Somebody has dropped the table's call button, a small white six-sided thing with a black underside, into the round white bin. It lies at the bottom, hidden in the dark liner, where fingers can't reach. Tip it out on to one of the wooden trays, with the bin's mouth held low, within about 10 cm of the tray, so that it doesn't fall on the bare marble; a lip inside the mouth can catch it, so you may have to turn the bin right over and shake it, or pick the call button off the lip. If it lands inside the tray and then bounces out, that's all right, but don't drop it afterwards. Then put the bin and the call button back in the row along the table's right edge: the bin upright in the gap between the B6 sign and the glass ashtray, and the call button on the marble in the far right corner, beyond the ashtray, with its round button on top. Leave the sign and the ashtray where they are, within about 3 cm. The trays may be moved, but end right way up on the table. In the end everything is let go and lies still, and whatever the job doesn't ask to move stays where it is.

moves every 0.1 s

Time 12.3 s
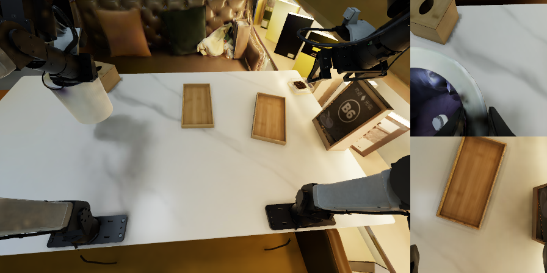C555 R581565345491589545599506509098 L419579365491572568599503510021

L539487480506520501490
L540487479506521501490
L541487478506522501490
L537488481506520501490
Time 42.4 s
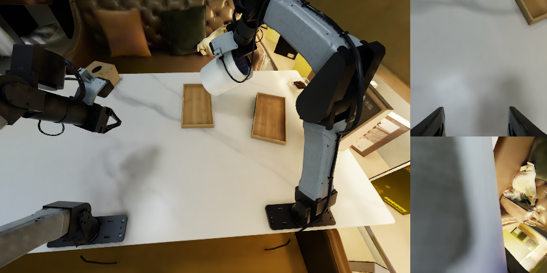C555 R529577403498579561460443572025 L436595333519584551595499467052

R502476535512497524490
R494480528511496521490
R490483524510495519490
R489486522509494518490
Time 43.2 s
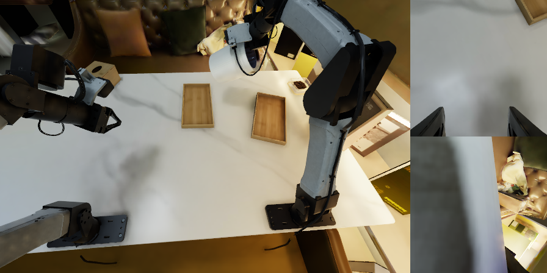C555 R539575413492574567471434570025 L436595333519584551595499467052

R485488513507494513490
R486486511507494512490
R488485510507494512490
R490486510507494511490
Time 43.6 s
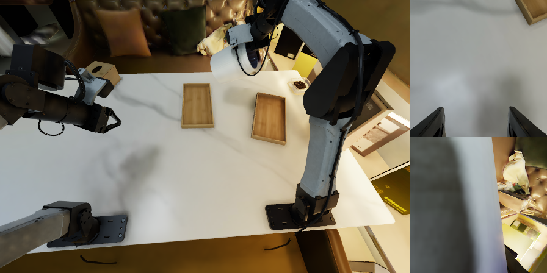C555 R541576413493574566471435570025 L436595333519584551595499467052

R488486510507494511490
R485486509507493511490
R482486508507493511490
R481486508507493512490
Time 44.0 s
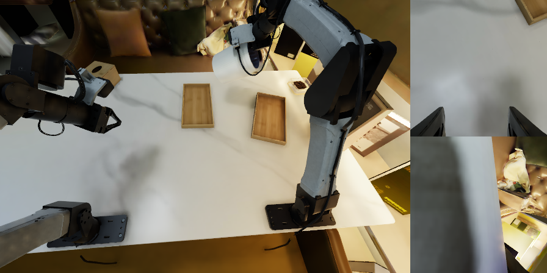C555 R542576414493575566471435570025 L436595333519584551595499467052

R481486508507493512490
R481486508507493512490
R482486508507493512490
R482485508507493512490
R482485508507494512490
R482485508507494512490
R482485508507494512490
R482485508507494512490
R481485508507494512490
R482485508507494512490
R483485508507494511490
R484485507506494511490
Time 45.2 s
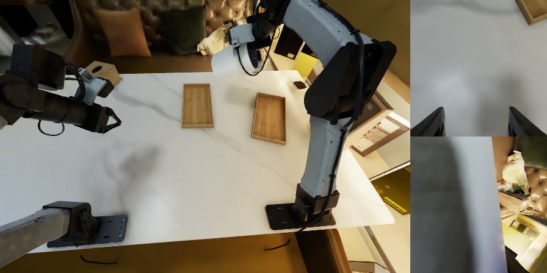C555 R542576414492574567471434570025 L436595333519584551595499467052

R484485507506495510490
R484486507506495510490
R484485507506495510490
R484486507506495510490
R484486507506495510490
R484485507506495510490
R484485507506495510490
R484486507506495510490
R484485507506495510490
R500500500500500500490
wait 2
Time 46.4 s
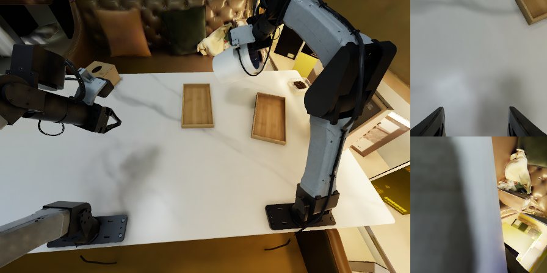C555 R543577413494575566470436571025 L436595333519584551595499467052

R495497502501498503490
R493495504502498504490
R493495504503498504490
R493494504503498504490
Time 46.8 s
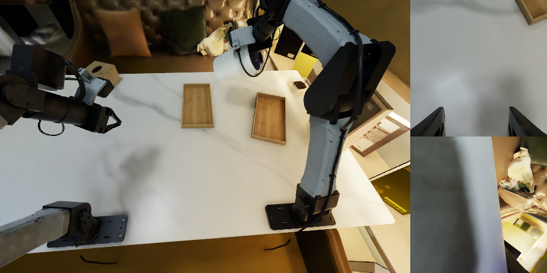C555 R543577413495576565470437572025 L436595333519584551595499467052

R493493504503498504490
R493493504503498504490
R494494503502498503490
R498496501501499501490
R500497500501500500490
R499496500
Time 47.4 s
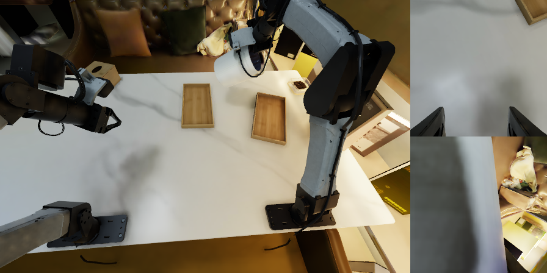C555 R544578413497577564469438573025 L436595333519584551595499467052

R497495502502500502490
R495495502502499503490
R495495502502498504490
R494494502502498504490
R494494502502498504490
R494494502502498504490
R494494502502498504490
R494494502502498504490
R494494502502499504490
R495494502502499503490
R495494502502499503490
R495494502502499503490
R495494502502499503490
R483488502508496508490
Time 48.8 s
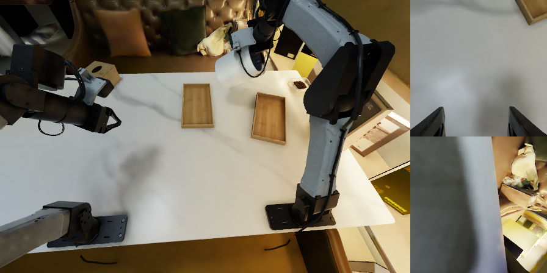C555 R544578413498577564469439573025 L436595333519584551595499467052

R472482502513494513490
R464479502519492517490
R460466502525491519490
R454452504532490521490
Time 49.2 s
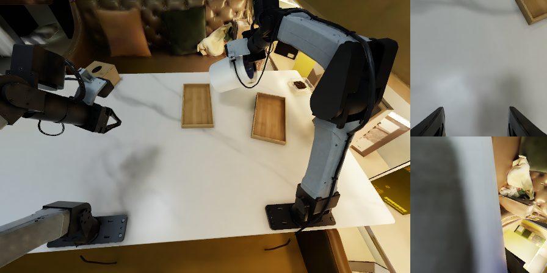C555 R538586413488573567472432568025 L436595333519584551595499467052

R452445506536490522490
R452446506537490523490
R454449504536489523490
R454458503535488523490
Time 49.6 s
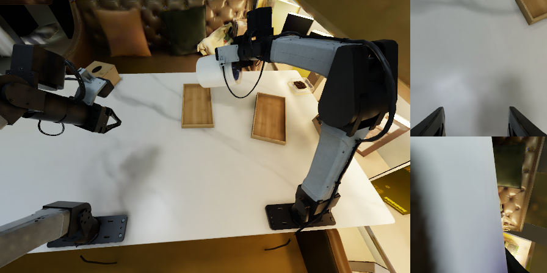C555 R527587413472554579478416549025 L436595333519584551595499467052

R453463501535487523490
R463458500530490520490
R463464500529490520490
R463476500528489520490
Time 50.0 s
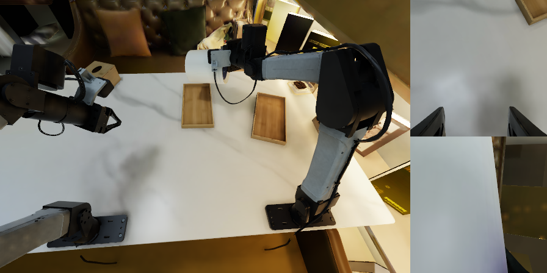C555 R517584414458530586488405528025 L436595333519584551595499467052

R462490497528488520490
R461499492526487519490
R462491489527487519490
R463476487531487521490
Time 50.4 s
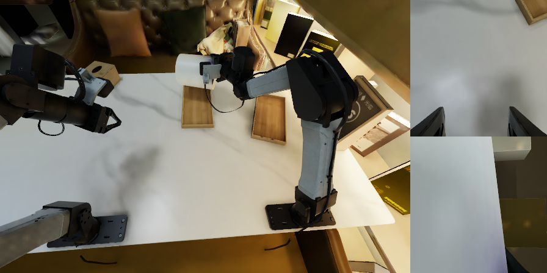C555 R507594414447511584498401512025 L436595333519584551595499467052

R465466485533487522490
R467465484534487522490
R471465485532487520490
R476464484530489519490
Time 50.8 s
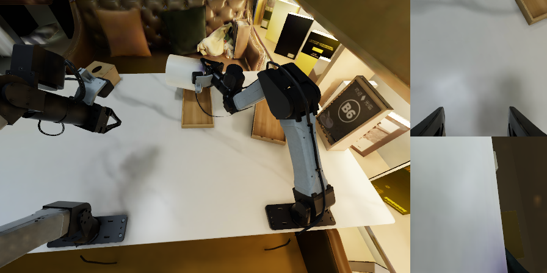C555 R497599414438487577510401492025 L436595333519584551595499467052

R486461484509485533490
R493461484489479546490
R497462486473473557490
R499466488464470562490
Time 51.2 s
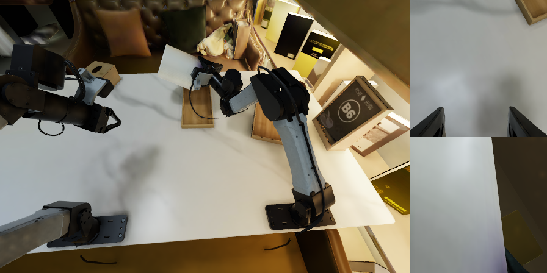C555 R494595412434474570545411510025 L436595333519584551595499467052

R499488491469475551490
R499509493477481538490
R499526494483487528490
R499527495488491518490
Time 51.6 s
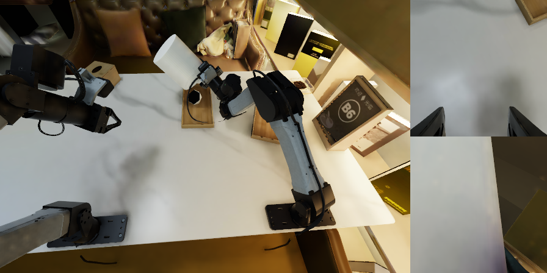C555 R495600412433469567568438539025 L436595333519584551595499467052

R499513494479485528490
R499494494471479542490
R499490493473480542490
R499496494477483535490
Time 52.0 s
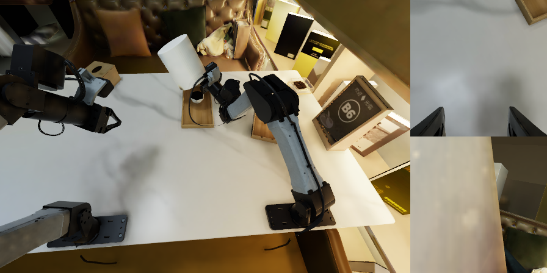C555 R495604412433467566574473562025 L436595333519584551595499467052

R498499494484487526490
R498500495488490520490
R498481494493496507490
R498460494497501496490
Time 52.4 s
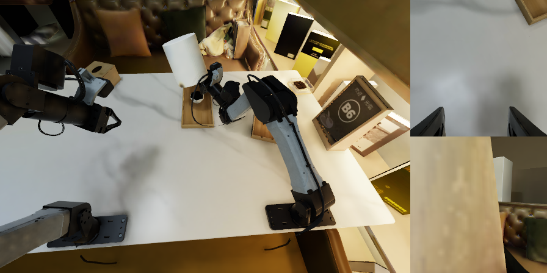C555 R495606412433468567572493569025 L436595333519584551595499467052

R498438493499503489490
R498413492503504486490
R498422492506503491490
R498452492519508477490
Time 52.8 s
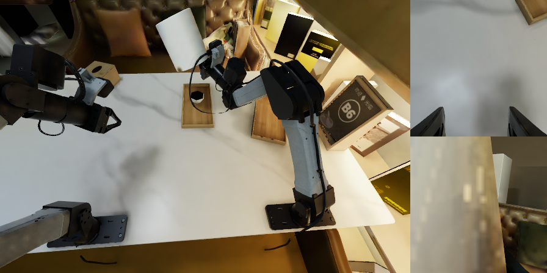C555 R495584411432472568573483566025 L436595333519584551595499467052

R497490494530514462490
R496510497538520448490
R496507496546522442490
R497502495550522440490
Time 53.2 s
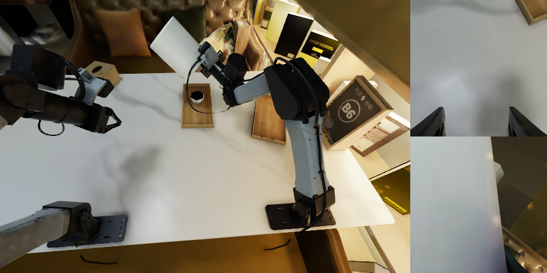C555 R495584411432479570562432539025 L436595333519584551595499467052

R497499494553522439490
R513488498535520452490
R528478503517518465490
R538464504502517475490
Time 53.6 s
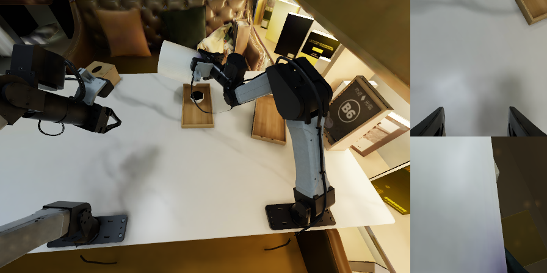C555 R496587412434491574524403510025 L436595333519584551595499467052

R545443505497517482490
R549436505495517485490
R546444504491516485490
R542461505487515483490
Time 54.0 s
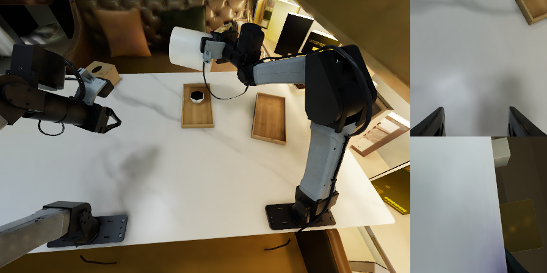C555 R508571414443505582510401513025 L436595333519584551595499467052

R542473503484514482490
R544483501482513481490
R546486498481513481490
R545494497480512481490
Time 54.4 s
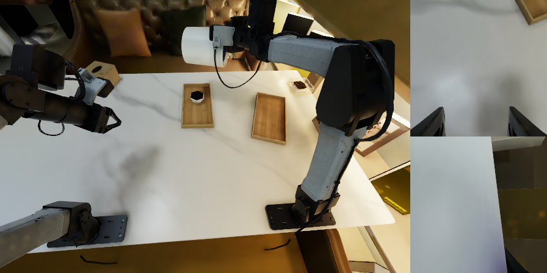C555 R519568417455530584494405531025 L436595333519584551595499467052

R543501496480511482490
R540508495480509483490
R535516496481508484490
R529526498481506485490
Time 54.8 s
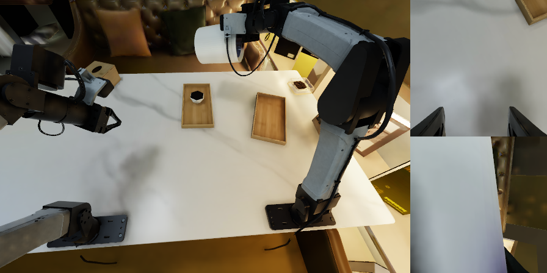C555 R529564417467548581485412546025 L436595333519584551595499467052

R525532498482505486490
R522530497484504488490
R520522496487504490490
R518512497490504492490
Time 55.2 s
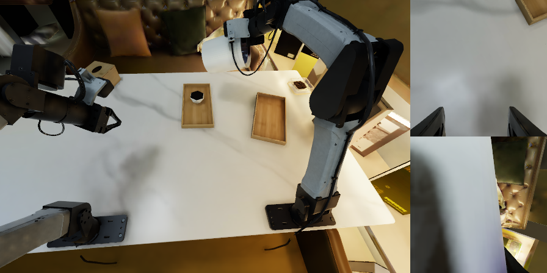C555 R534571417475562574478422559025 L436595333519584551595499467052

R516508497492503493490
R515508498493503493490
R511508495494502494490
R507508493496502495490
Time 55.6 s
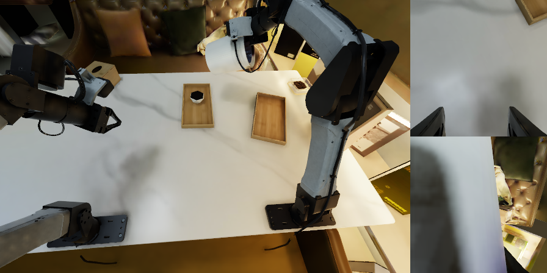C555 R537571417478567571476426563025 L436595333519584551595499467052

R504506494497502496490
R503504496498501496490
R504504496498501497490
R504502497499501497490
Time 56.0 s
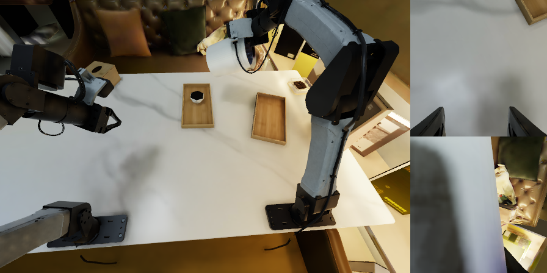C555 R537572416480569570476427564025 L436595333519584551595499467052

R503502498
R503501498
R503501498
R503501498
R503501498
R503501498
R503501498
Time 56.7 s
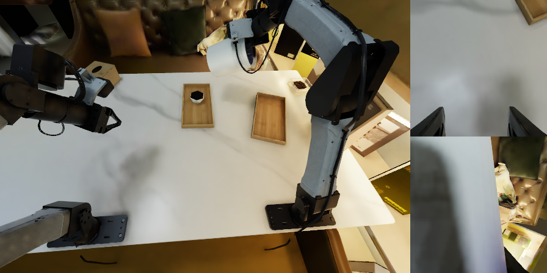C555 R538572416481569570475427564025 L436595333519584551595499467052

R502501498
R502501498
R501501498
R501501498
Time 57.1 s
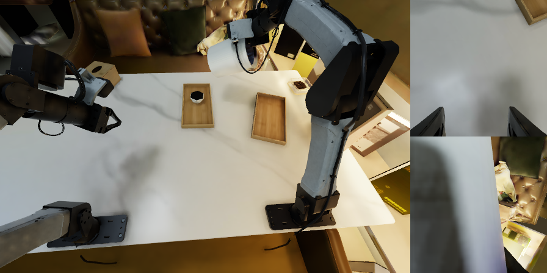C555 R538572416482569570475428564025 L436595333519584551595499467052

hold
hold
hold
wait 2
R500498499
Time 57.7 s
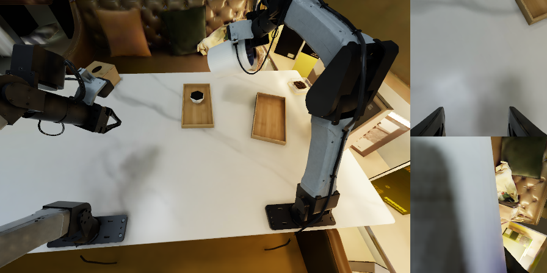C555 R539573416482570570474428565025 L436595333519584551595499467052

R500497499
R500496499
R510496499499504497490 L508495512501505500528
R520496499498507494490 L516490523502509500528
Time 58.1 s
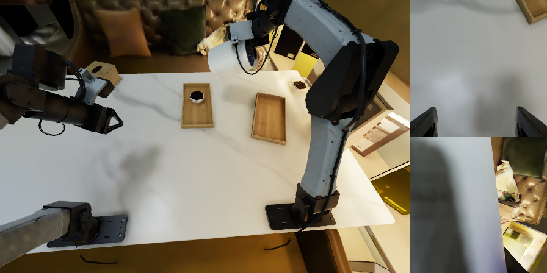C555 R539574416484571569474430566025 L437596334519585550594498467072

R523495500498508492490 L518486528503511499516
R525494500498509491490 L523481535505513498500
R529499500497509490490 L526479539506514497500
R532507499494510488490 L530480543506516496500
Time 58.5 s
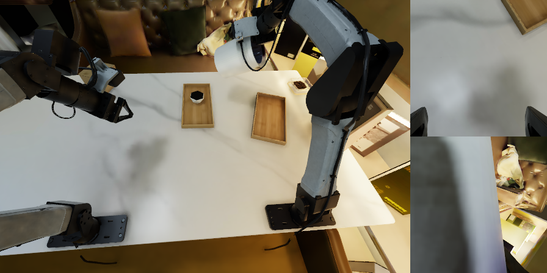C555 R545570414495572569474432569025 L442594343524585547591497459080

R534513498491510486490 L531482544506516496500
R534515497490510485490 L531483543507516497500
R535516495490510485490 L532483543508516497500
R527516495491508488490 L525486532507513497500
